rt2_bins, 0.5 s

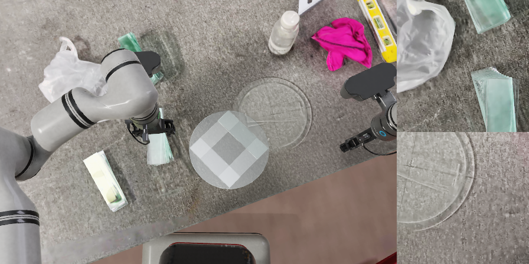R 327 -341 73, 0 0 -100, 42 -91 0, 47. L 345 117 79, -1 1 -100, 8 -100 -1, 51. Camera 157 -1 880, 23 2 -97, 1 -100 -2

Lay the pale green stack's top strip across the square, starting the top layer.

0 128 128 128 128 128 128 61 129 131 124 128 128 117 42
